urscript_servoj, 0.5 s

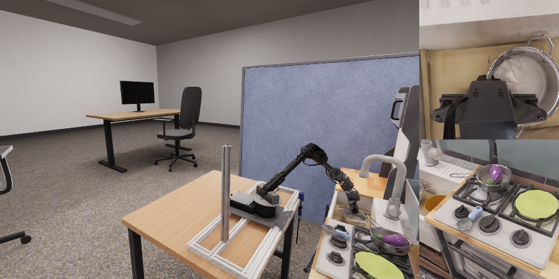R joints 60 55 -22 -30 51 83, 284 377 -55, 43 -5 -90, -9 -100 1, 8. Camera 262 -714 477, -59 77 -22, 79 61 0
servoj([1.0443, 0.9628, -0.3870, -0.5278, 0.8888, 1.4472])
rq_move(219)

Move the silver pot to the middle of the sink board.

servoj([1.0470, 0.9846, -0.3678, -0.5509, 0.8315, 1.5078])
rq_move(255)
